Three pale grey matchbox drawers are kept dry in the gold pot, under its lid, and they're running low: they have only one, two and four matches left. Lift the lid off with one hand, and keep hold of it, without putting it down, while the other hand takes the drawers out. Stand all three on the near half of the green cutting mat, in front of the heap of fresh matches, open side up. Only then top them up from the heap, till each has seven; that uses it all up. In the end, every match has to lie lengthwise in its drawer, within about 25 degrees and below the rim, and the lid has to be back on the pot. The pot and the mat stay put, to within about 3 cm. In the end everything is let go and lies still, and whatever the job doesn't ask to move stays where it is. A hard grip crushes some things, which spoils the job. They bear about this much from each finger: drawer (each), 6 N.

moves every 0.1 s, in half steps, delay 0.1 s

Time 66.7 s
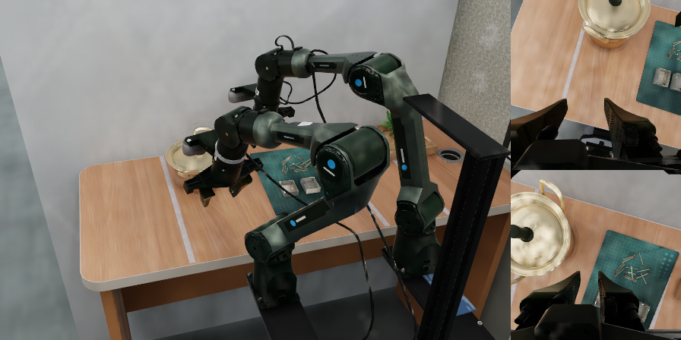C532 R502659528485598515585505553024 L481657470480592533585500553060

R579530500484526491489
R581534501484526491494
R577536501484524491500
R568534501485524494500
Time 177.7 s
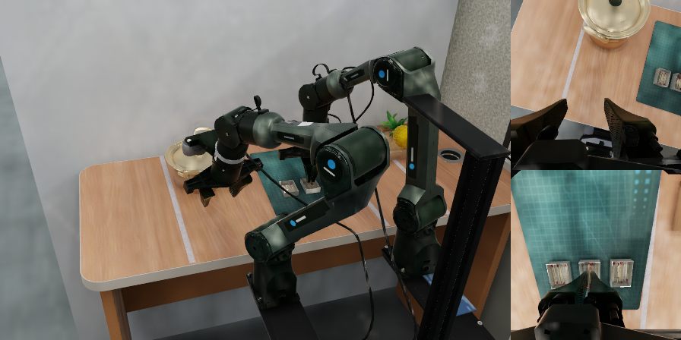C532 R534677516498600500598502520004 L481657470480592533585500553060

R502500501503492497498
R499496504502494499498
R498494506
R498492506
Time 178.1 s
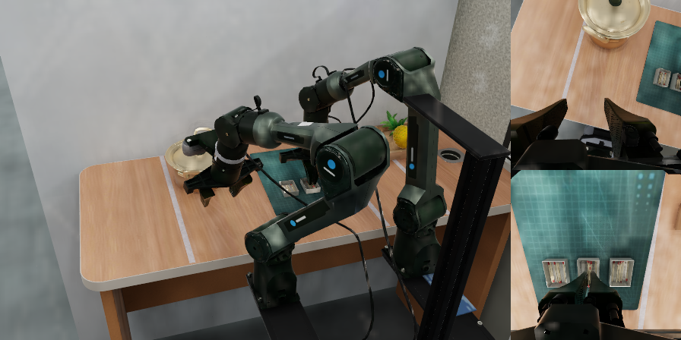C532 R535678515499600499597501523004 L481657470480592533585500553060

R498492506
R496492505
R496492505
R498492506
R498492506
R496494505
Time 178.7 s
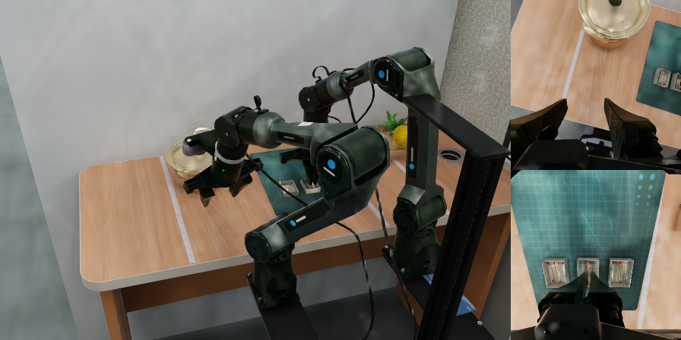C532 R535678515499600499597501524004 L481657470480592533585500553060

R496494505
R497494503
R497494503
R499496502
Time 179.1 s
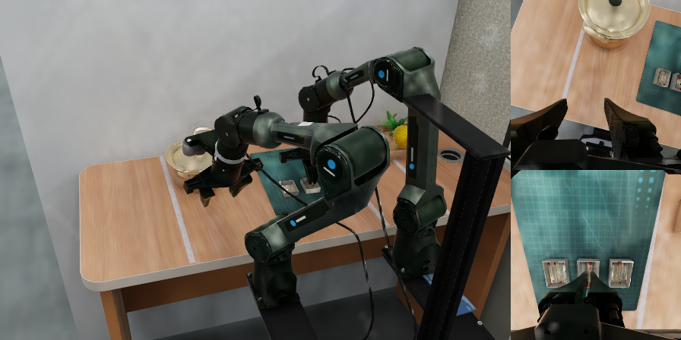C532 R535678516499600500597501524004 L481657470480592533585500553060

hold
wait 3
R502506499499502498498
R502512499497502497498
R502512499
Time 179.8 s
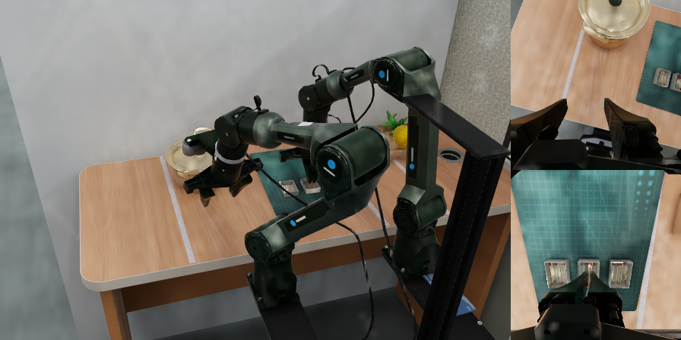C532 R534678516499600500597501524003 L481657470480592533585500553060

R501512498
R501510498
R501508498
R501508498
R501508498
R501506498
